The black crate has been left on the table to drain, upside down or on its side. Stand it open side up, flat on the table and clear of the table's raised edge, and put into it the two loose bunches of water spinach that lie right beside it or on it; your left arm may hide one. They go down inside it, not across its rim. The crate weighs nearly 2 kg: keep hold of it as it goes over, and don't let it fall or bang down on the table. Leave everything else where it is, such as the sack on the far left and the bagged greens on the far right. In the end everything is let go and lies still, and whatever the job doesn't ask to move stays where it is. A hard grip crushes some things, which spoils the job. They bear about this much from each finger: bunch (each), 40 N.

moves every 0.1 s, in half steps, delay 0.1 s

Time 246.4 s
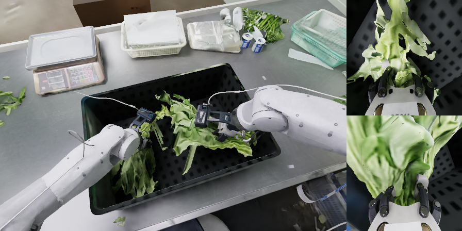C562 R533660317455588512524499597035e613574258 L472689320520591537588500453025e416608237

R504580495 L500530500
R505556497497502497490 L500522500
R504556495 L500510500
R502566499499500498490
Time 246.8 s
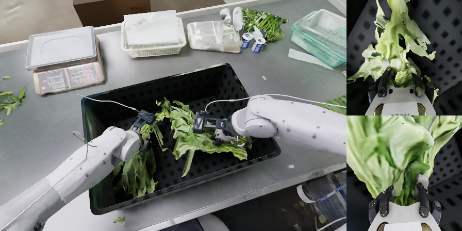C562 R533672317455589512524499597035e612578264 L472693320519591537588500453025e416610238

R506576494
R506548495
R506542494 L502500501502502501540
R506544495 L501498502502502501540
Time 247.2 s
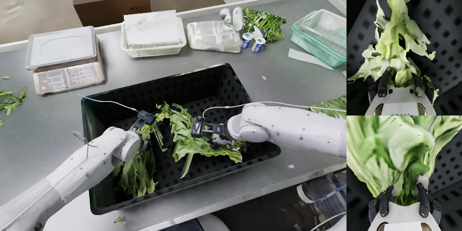C562 R533681317456589511524499597035e611581268 L471694321519591537588501453029e416610238

R506544495 L502500499500500500540
R506538494 L501502498498500499526
R506530495497500495490 L501502498498500499514
R506526495 L498502499500500500505
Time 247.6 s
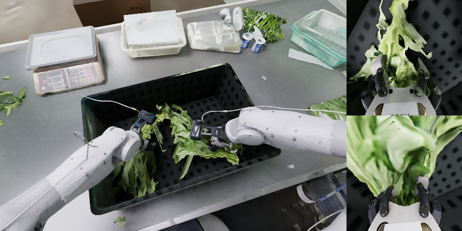C562 R533688317456589511524499597035e610583270 L472693321520591537588501452076e416610238

R506522495e507516511
R506520495e510518509
R504518495
R504518495
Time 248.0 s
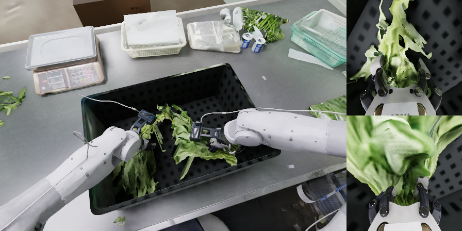C562 R533691317457590511524499597035e609585272 L472693321520591537588501452079e416610238

R503520497
R504516495
R506512495
R507510496
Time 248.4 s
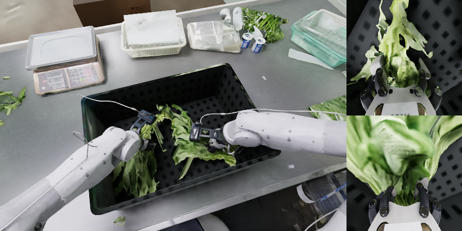C562 R533692317457589511524499597035e609586273 L472693321520591537588501452079e416610238

R507510496
R507510496
R507510496
R507510496
R507510496
R507508496
R507508496
R507508496
R507508496
R507508496
R506508495
R506508495
R506508495
R506508495
R506508495
R506508495
R506508495
R506506495
R506506495
R506506495
R506506495498500499540
R506506495498500499540
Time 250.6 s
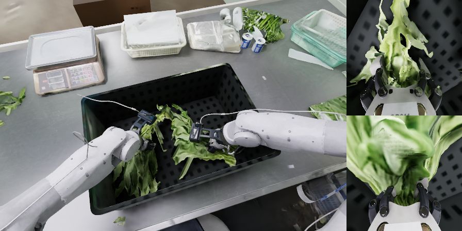C562 R533693317457590511524500597039e609586273 L472693321520591537588501452079e416610238

R502504499500500500536
R498498501500500500517
R498498501500500500507
hold
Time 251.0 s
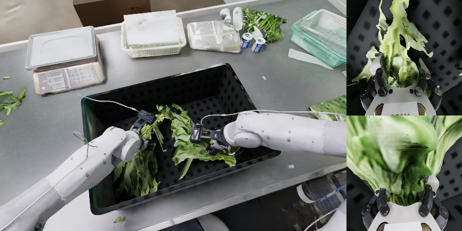C562 R534694316457590510524500597079e609586273 L472693321520591537588501452079e416610238

hold
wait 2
R500466500 L500468500
R502436499 L499436498
R501404502 L499400502
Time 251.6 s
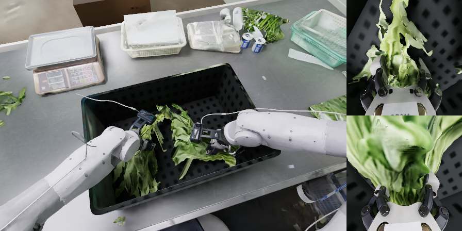C562 R534688316458590510524501597080e610584270 L471689320519591536588500452079e416607237

R501392502 L502388501
R501384504 L501382502
R503384505e527478454 L501382502e494474486
R503384505e525484458 L499382502e495478488
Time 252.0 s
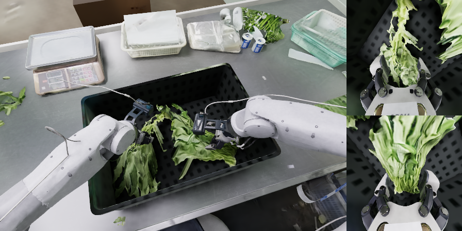C562 R535670315458590509524501597080e614578263 L471670319519591536588501452079e415600234

R501382504 L501380502
R501382504 L499380502
R503384505 L499380504
R503398505 L499394504
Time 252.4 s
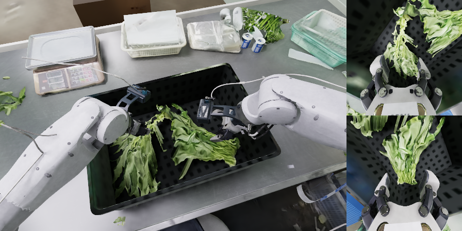C562 R535645315458590509524501597080e616574255 L471645319519591536588500452079e415593232

R503410505 L501406502
R501448502 L502446501
R499480504 L501478502
hold
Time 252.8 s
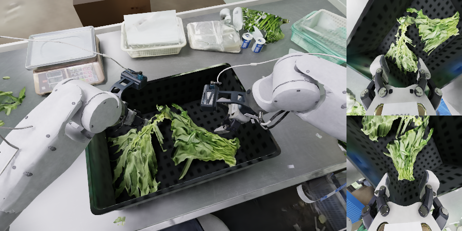C562 R536633316457590510524500597080e615572252 L471634319519591537588501452079e417589231

hold
hold
hold
hold
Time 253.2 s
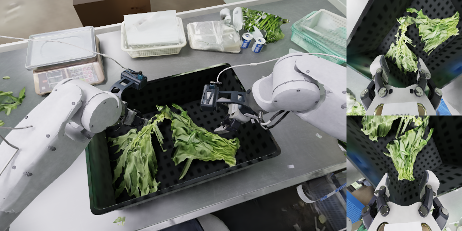C562 R536633316457590510524500597080e615572251 L471634319520591537588501452079e417589231

hold
hold
hold
hold
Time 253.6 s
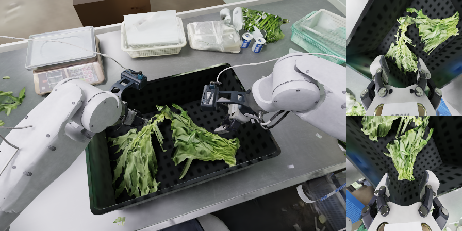C562 R536633316457590510524500597080e615572252 L471634319520591537588501452079e417589231

hold
hold
hold
hold
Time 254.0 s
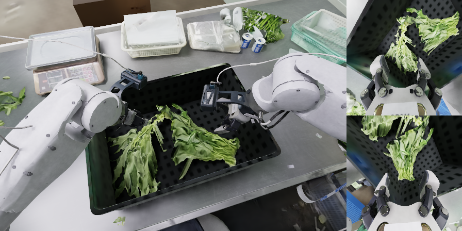C562 R536633316457590510524500597080e615572252 L471634319520591537588501452079e417589231

done
